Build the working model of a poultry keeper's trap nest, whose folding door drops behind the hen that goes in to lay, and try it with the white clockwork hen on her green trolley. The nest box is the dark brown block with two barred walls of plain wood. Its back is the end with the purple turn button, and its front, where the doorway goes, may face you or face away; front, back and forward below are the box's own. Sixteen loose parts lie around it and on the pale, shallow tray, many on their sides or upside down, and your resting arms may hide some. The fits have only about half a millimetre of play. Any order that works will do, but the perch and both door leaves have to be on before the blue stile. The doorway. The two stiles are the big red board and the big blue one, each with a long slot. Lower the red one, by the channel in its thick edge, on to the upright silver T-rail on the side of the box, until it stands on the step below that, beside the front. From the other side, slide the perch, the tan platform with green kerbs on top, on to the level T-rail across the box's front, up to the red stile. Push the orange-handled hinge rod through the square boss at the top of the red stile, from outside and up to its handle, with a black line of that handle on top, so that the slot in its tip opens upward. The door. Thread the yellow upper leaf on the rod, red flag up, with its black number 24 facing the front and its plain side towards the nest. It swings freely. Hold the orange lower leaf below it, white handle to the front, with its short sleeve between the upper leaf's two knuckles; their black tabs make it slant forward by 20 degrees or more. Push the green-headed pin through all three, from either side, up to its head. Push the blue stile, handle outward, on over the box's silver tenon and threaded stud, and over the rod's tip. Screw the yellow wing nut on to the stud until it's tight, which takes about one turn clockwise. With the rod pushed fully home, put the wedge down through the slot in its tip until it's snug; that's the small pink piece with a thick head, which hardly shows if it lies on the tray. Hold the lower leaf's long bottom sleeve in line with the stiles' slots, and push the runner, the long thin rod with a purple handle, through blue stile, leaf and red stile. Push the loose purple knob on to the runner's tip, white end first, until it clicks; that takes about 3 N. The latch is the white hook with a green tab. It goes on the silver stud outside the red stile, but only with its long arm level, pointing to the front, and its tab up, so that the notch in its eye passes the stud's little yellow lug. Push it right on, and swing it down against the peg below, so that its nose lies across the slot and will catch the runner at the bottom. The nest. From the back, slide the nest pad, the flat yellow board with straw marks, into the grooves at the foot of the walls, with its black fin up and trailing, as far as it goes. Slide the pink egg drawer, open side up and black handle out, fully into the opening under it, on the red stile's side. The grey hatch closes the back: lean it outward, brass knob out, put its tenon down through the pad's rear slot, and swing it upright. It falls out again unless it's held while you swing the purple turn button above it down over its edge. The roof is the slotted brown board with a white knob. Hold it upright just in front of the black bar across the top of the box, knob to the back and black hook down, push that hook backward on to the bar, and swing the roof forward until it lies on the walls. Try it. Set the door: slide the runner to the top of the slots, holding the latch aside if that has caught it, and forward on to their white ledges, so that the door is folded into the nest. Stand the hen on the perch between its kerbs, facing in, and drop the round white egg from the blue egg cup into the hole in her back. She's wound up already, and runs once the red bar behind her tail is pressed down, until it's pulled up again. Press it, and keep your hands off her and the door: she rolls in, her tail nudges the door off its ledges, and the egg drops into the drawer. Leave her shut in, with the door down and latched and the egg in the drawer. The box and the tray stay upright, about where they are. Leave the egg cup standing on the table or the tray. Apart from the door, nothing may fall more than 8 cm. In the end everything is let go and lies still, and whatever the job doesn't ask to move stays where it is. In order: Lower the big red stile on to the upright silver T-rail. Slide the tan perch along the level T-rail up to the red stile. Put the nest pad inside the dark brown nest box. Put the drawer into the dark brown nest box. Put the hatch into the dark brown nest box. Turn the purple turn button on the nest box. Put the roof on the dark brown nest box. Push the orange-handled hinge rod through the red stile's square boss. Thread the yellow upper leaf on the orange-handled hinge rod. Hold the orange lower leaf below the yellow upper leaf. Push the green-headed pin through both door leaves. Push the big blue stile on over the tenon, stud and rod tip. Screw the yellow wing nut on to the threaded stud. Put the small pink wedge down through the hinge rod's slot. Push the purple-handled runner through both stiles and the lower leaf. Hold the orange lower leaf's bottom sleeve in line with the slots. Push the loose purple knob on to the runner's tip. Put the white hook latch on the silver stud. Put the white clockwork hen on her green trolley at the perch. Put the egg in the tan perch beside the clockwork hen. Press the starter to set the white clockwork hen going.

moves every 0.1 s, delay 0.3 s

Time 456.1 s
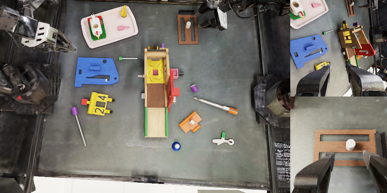C576 R549703378429570500496496600043 L446658326566575504427563526028

R504502503 L501511502499500504500
R503503502 L501511502498500504500
R503502501 L501511502498501504500
R503502502 L501510501499501504500
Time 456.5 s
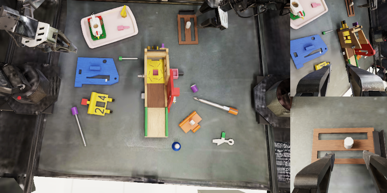C576 R549703379429570501497496600043 L446658326566575503427564526028

R504502502 L501511502499500504500
R503502502 L501511502498500504500
R503502501 L501510501498501504500
R503502502 L501511502498501504500
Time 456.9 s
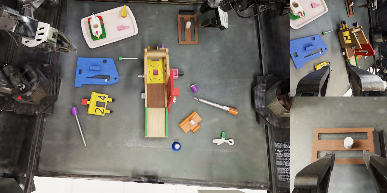C576 R549703379429570501498496600043 L446658326566575503427563526028

R503502501 L501511502498500504500
R504503502 L501510503499500504500
R503502502 L501511503499500504500
R501506501 L501510502498500504500
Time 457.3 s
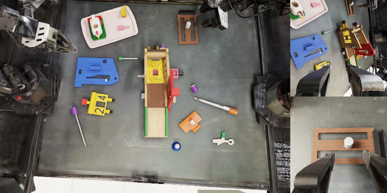C576 R549703379429570501498496600043 L446658325566575503427564526028

R497510502 L501510502498500504500
R495513501 L501510502498500504500
R493514501499502500500 L501511502498500504500
R492511500 L501510502498500504500
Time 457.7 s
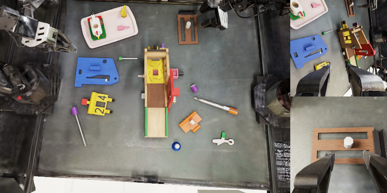C576 R549705380429571502499496600043 L446658326566575503427564526028

R493508500 L501511502498500504500
R493507501 L501511502498500504500
R493506502 L501511502498500504500
R493507501 L501511502498500504500
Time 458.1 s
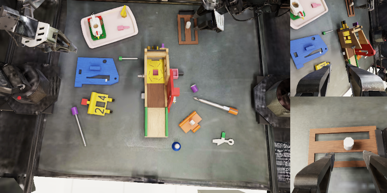C576 R547709380429571502500497600043 L446658326566575503427563526028

R494507501 L501510502498500504500
R496505500 L501511502498500504500
R497504500 L501510502499500504500
R496503501 L501510502499500504500
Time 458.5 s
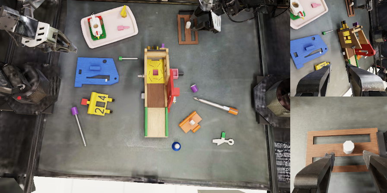C576 R545711380429571502500497600043 L446658326566575503427563526028

R496504501 L501510502498500504500
R495504501 L501511501498501504500
R497503500 L501510502498501504500
R498501500 L501510502499501504500
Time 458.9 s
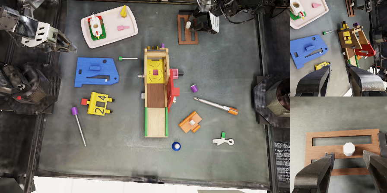C576 R544712380429571502501497600043 L446658326566575504427563526028

L501510502499500504500
L501511502498500504500
L502510502498500503500
L502510502499500503500
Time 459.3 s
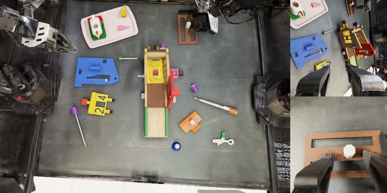C576 R543712380429571502501497600043 L446658326566575503427563526028

L501510502499501504500
L501510502499501504500
L501510501498501504500
L501510502499501504500
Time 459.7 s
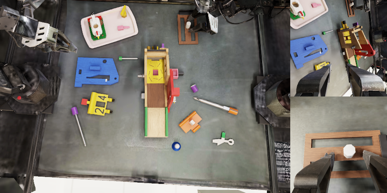C576 R543712380429571502500497600043 L446658326566575503427564525028

L501511502499501504500
L501510502499501504500
L501510502499501504500
L501510502499500504500
L501510502499500504500
L501510502498501504500
L502510501498501503500
L501510502498501503500
L501510503499500504500
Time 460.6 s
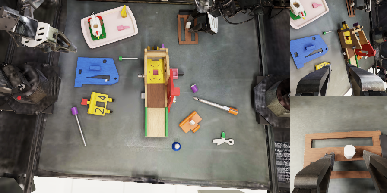C576 R543712380429571502500497600043 L446658326566575503427563526028

L501511503499500504500
L501511502498500504500
L501510501498500504500
L501511501498501504500
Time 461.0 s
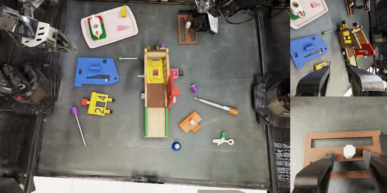C576 R543712380429571502500497600043 L446658326566575503427564526028

L501511501498501504500
L501510501499501504500
L501511502499500504500
L501510502499500504500
L501510501498501504500
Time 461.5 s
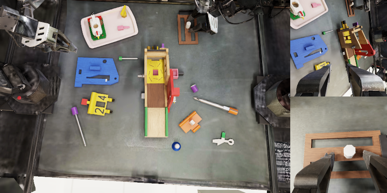C576 R543712380429571502500497600043 L446658326566575503427564526028

L501510501498501504500
L501510501498501504500
L501510502499501504500
L502510502499500504500
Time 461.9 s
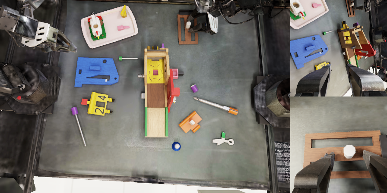C576 R543712380429571502500497600043 L446658325566575503427563526028

R502498500 L501510503499500504500
R505494499501499500500 L502510502498501504500
R502495499 L502510502498501503500
R499497499 L501510502499501504500
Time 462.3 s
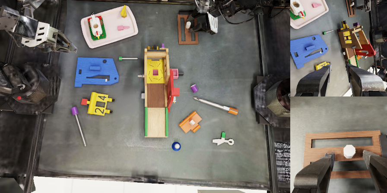C576 R543713380429571502500497600043 L446658326566575503427563525028

R498498500 L501510502499500504500
R497500501 L501510502499500504500
R497500500 L502510501498500504500
R497500500 L502510501498501503500
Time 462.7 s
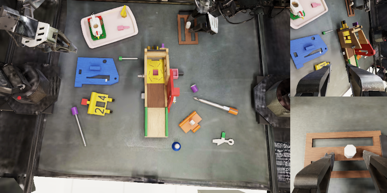C576 R543712380429571502499496600043 L446658326566575503427563526028

R498501499 L501510501498501503500
L501510502499501504500
L501511502499500504500
L501511502498500504500
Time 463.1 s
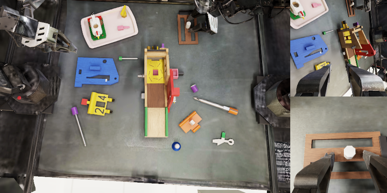C576 R543712380429571502499496600043 L446658325567575503427564526028

L501510501498501504500
L501511502498500504500
L501511502499500504500
L501511502499501504500
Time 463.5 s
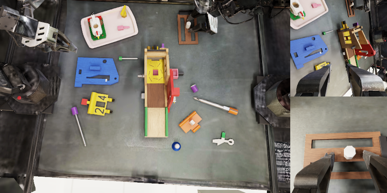C576 R543712380429571502499496600043 L446658325566575503427564526028

L501510501498501504500
L501511501498501504500
L501510502499501504500
L501510502499500504500
L501510502499501504500
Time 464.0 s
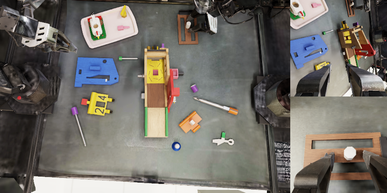C576 R542712380429571502499496600043 L446658325566575503427564526028

L501510502498500504500
L501510502498501504500
L501510502499501504500
L502510502499500504500
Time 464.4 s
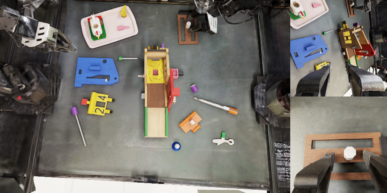C576 R542712380429571502499496600043 L446658326566575503427563526028

L501510502499500504500
L502510502498501503500
L502510502498501503500
L501510503499500504500
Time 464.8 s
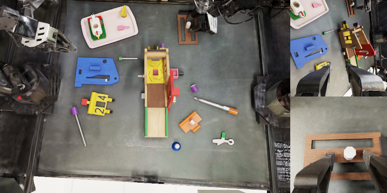C576 R542712380429571502499496600043 L446658326566575503427563525028

L501511502499500504500
L501511501498500504500
L501510501498501504500
L501511501498501504500
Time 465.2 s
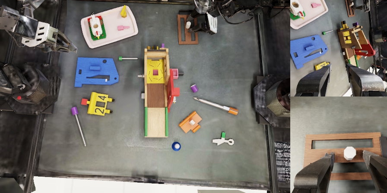C576 R542712380429571502499496600043 L446658326566575504427563526028

L501510502499501504500
L501510502499500504500
L501510502499500504500
L501510501498500504500
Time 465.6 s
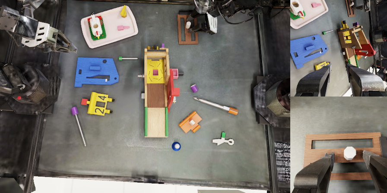C576 R542712380429571502499496600043 L446658326566575503427564526028

L502510501498501504500
L502510501498501503500
R500499499500500500460 L502510501499501503500
R501500500500500500460 L501511502499501504500
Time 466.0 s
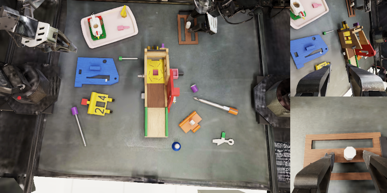C576 R542712380429571502499496600043 L446658326566575504427563525028

R500499500500500500472 L501511502499501504500
R501499500500500500486 L501511502498500504500
R501500500500500500486 L501510502499501504500
R501499500500500500486 L501511502499501504500
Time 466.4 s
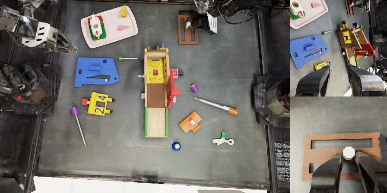C576 R542712380429571502499496600015 L446658326567575503427564526028

R500488500 L501511502499501504500
R500477499499500501490 L501510502499501504500
R495463498496501504490 L501511502498500504500
R490456497494503506490 L501510502498500504500
R486451494490504508490 L501511502498500504500
R482448490488504510490 L501511502499501504500
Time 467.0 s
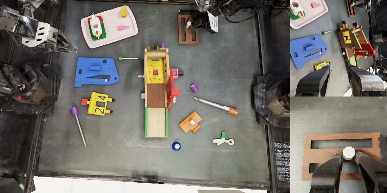C576 R542708379429570500500500600015 L446658326566575503427564526028

R481445486485503511490 L501511502498500504500
R482443485484503511490 L501511502498501504500
R484442482483502510490 L501510502499501504500
R485441480483502509490 L500511502499500504500
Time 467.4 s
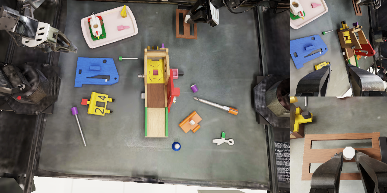C576 R537692375423563494506517598015 L446658326566575503427564526028

R487440477482501508490 L501511502499500504500
R489440475483500507490 L501511502498500504500
R493440473482498506490 L501510501498501504500
R495440470482498505490 L501511501498501504500
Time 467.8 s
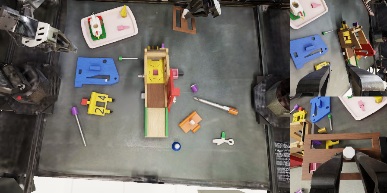C576 R532674368417553483508542591015 L446658326566575504427564526028

R496446471482497504490 L501511501498501504500
R495451470482496503490 L501511502499500504500
R490468475482495503490 L501511502499501504500
R485480479482494503490 L501511502498500504500
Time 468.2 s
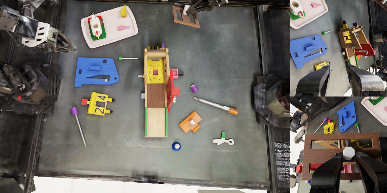C576 R531656358416544469505564577015 L446658325567575503427564526028

R480494484481494502490 L501511501498501504500
R478502487480494501490 L501511502498501504500
R477505488480494501490 L501511502499501504500
R477506489480494501490 L500511502499500505500
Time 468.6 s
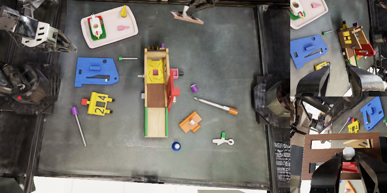C576 R527649349418535455501580560015 L446658326566575503427564526028

R478507488480494501490 L501511502499500504500
R478506488480494501490 L502510501498500504500
R479506488480494500490 L502510501498500504500
R479507488480494500490 L501510501498501504500
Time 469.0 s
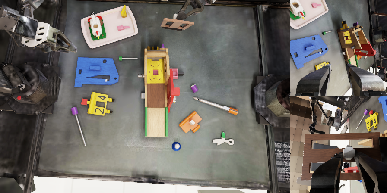C576 R519652345422523442499593537015 L446658326566575503427563526028

R482508489482494500490 L501510502499501504500
R484507491485495500490 L501510502499501504500
R489504494489497501490 L502509503499501503500
R492503496493498501490 L501510502498501504500
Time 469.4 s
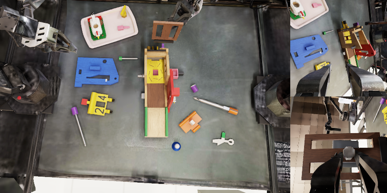C576 R512656340427509433500599513015 L446658325566575503427563526028

R495504498496498501490 L501510502498500504500
R496505499497498501490 L501510503499500504500
R497502500 L501510502498500504500
R499502500 L502510502498500504500
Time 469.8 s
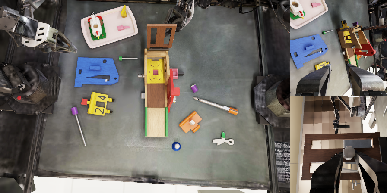C576 R509659337429503430502600502015 L446658325566575503427563526028

R499502501 L502510503498500504500
R500505500 L501510502498500504500
R500504500 L502510502499500504500
L501510502499500504500
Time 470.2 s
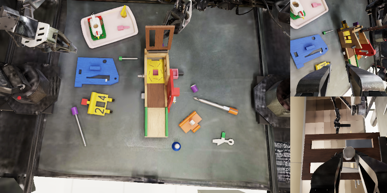C576 R509661337430502429502600500015 L446658325566575503427563526028

L502510502499501504500
L502510502498501503500
L501509502498501503500
L502509503498500504500
